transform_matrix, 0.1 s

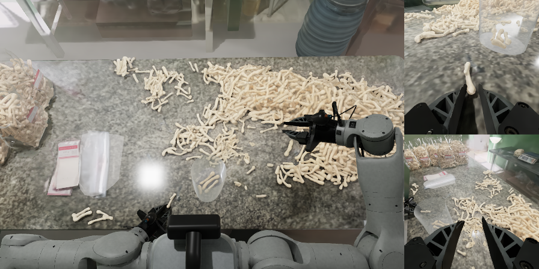R 398 -294 371, 38 75 -54, 89 -45 0, 32. L 216 134 15, 72 -49 -50, -56 -83 0, 22. Camera -23 -37 1195, 44 2 -90, 0 -100 -2
right matrix: 0.242 0.893 0.378 0.398 0.480 -0.449 0.754 -0.294 0.843 -0.001 -0.537 0.371; gripper: 0.032
left matrix: 0.410 -0.564 0.716 0.216 -0.284 -0.825 -0.488 0.134 0.867 -0.003 -0.499 0.015; gripper: 0.022

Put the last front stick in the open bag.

right matrix: 0.242 0.893 0.378 0.398 0.480 -0.449 0.753 -0.294 0.843 -0.001 -0.538 0.371; gripper: 0.033
left matrix: 0.412 -0.557 0.721 0.217 -0.280 -0.831 -0.481 0.133 0.867 -0.004 -0.498 0.011
